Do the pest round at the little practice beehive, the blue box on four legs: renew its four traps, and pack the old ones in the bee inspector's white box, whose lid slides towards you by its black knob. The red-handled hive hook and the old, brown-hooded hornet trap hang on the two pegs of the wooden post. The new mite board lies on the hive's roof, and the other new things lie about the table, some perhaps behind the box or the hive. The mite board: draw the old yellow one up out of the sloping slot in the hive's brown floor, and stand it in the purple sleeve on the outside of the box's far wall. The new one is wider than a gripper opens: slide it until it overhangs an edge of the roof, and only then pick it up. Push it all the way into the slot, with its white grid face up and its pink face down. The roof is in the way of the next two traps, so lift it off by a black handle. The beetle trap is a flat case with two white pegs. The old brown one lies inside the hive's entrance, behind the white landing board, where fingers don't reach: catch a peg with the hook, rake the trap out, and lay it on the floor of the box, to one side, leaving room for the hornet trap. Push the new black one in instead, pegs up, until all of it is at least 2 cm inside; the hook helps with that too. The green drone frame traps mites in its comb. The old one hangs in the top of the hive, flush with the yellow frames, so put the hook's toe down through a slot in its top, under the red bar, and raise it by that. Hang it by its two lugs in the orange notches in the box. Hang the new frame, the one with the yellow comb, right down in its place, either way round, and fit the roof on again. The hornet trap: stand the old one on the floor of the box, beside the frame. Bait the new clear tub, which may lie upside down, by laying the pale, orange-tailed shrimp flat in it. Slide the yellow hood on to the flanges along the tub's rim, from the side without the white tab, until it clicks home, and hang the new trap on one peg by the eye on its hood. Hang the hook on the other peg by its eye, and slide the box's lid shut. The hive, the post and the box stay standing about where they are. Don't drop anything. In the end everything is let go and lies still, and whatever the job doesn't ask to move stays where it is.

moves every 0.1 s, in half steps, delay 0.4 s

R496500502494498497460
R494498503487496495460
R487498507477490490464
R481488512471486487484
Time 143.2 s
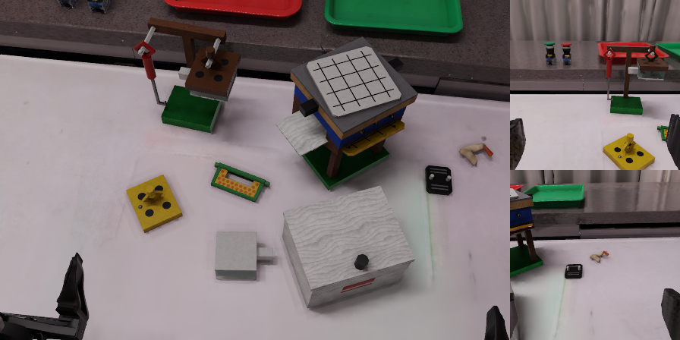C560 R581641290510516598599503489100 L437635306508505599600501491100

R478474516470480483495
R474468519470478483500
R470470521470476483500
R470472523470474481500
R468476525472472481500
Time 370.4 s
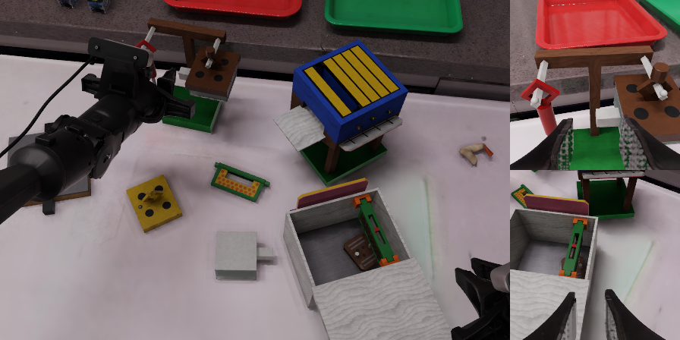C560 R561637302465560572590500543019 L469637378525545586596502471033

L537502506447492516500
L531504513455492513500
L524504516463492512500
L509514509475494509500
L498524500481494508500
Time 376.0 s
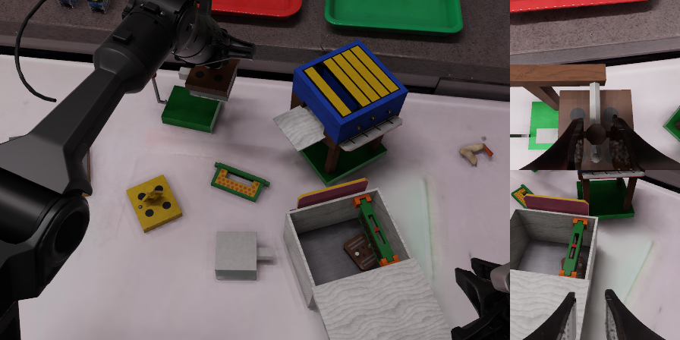C560 R561637302465560572590500543019 L484638388513581557597501476013

L500494500
L500486500
L500482500
L500478500
L500484500
L500490500
L500494502
L500492502
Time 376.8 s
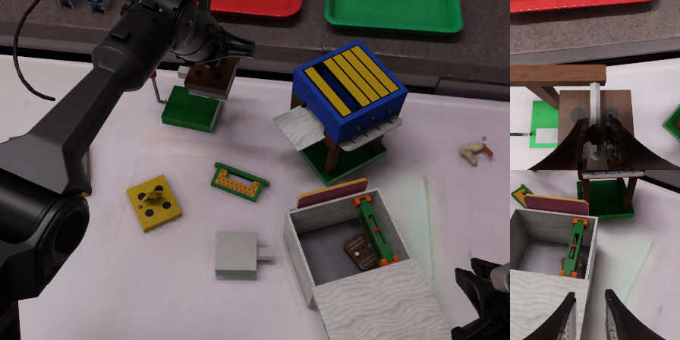C560 R561637302465560572590500543019 L484636387513581557597501476013

L500492502
L500492502
L500494502
hold
hold
hold
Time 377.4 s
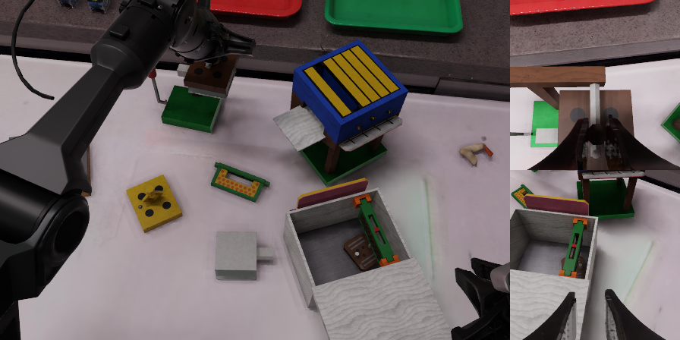C560 R561637302465560572590500543019 L484635387513581557597501476013

hold
L497504494
L497508488
L494508481
L493502475500500498490
L493498469
L495498466
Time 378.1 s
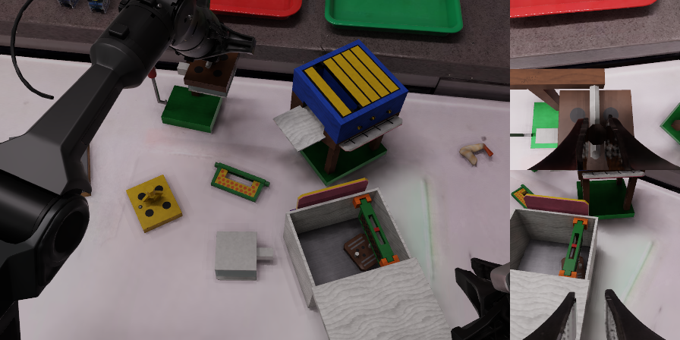C560 R561637302465560572590500543019 L484636387513581557597501476013

L491504457
L491508449500500500490
L505510435500508500490
L523512427500516500490
L542510423500526500490
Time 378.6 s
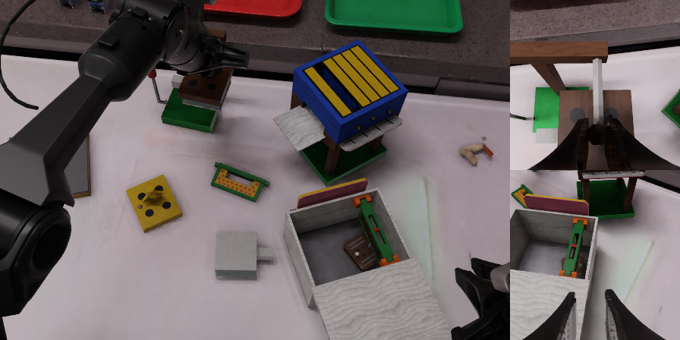C560 R561637302465560572590500543019 L482636380513582556597501475013

L554506424500532500490
L559506426498534500490
L563502427498534500490
L563500429498534500490
L563500431498534500490
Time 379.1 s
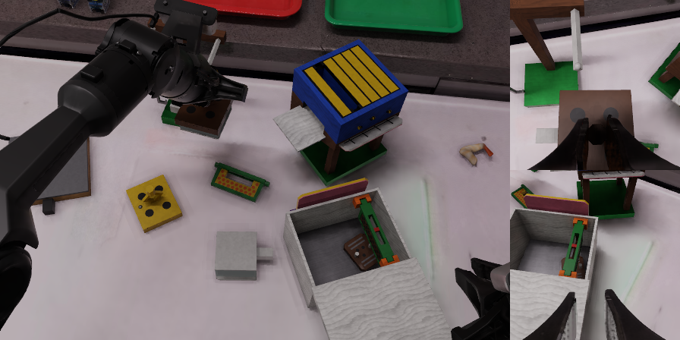C560 R561637302465560572590500543019 L485637366519582554594501465013

L563500431498534500490
L563500429496536500490
L561500431494534501490
L563500431494534501490
L565500431496534500490
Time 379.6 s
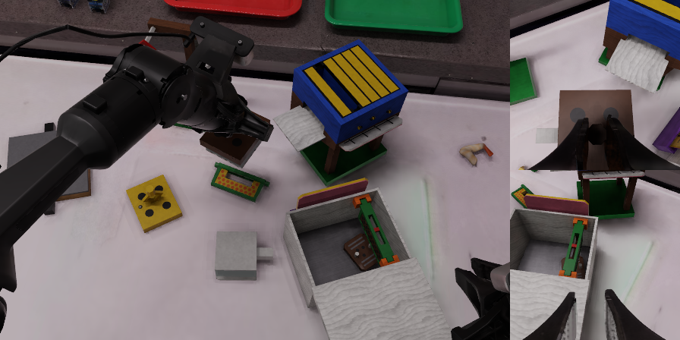C560 R561637302465560572590500543019 L497633353532581549583501444013

L564496437496534500490
L566496437498534500490
L570498434498536500490
L564502441498532498490
L564510439496534498490
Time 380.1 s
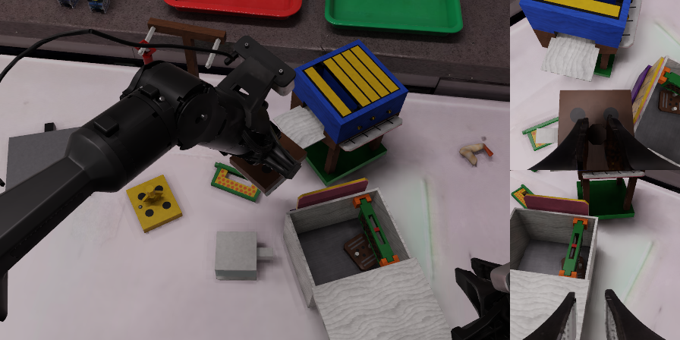C560 R561637302465560572590500543019 L508630341542582539567501426013

L566518437496536498490
L561522443496534500490
L555536450494530501490
L548544457494524501490
L542548461494520501490
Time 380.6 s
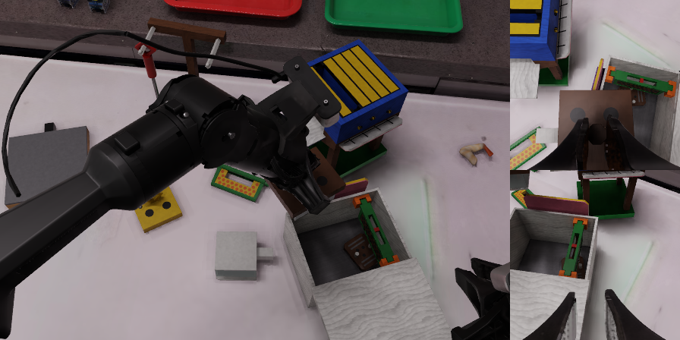C560 R561637302465560572590500543019 L520628330551581530548502412013

L537548466492518501490
L528542475492512501490
L518544482492506501490
L515544486492502501490
L513546489492502501490
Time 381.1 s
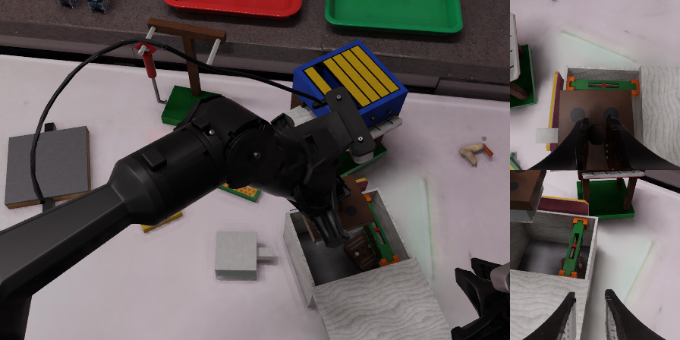C560 R561637302465560572590500543019 L527631322556580522532503405013

L511546489492500501490
L511546489492500503490
L511546489490500503490
L509542489490500501490
L509536489492500501490
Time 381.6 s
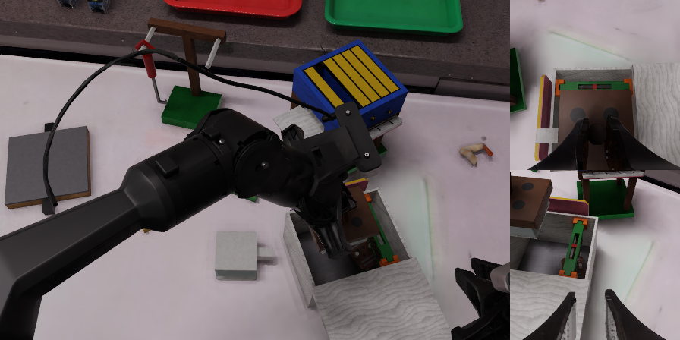C560 R561637302465560572590500543019 L529634321557580520529504404013

L507530491492500501490
L507528491492500501490
L507528491492500501490
L507528491490498501490
L505522491492498503490
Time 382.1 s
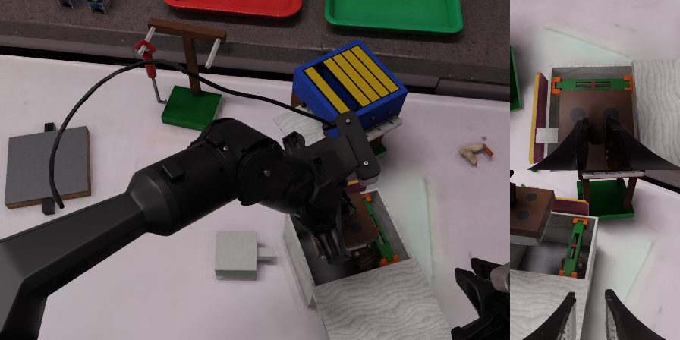C560 R561637302465560572590500543019 L529637321557580520528504404013

L503514494
L502506496
hold
hold
hold
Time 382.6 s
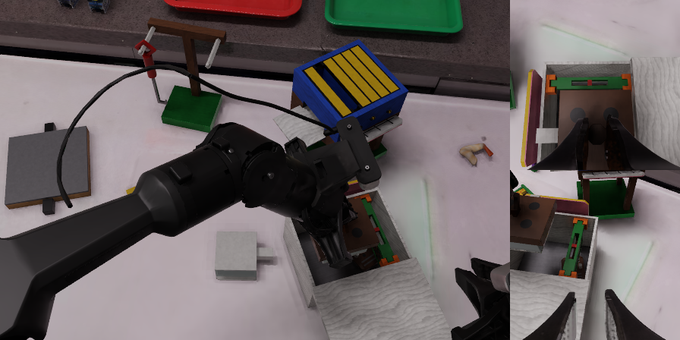C560 R561637302465560572590500543019 L530640320556581517528501404013

L502514496
L503530494498500500490
L501552494
L502566498
L500570500
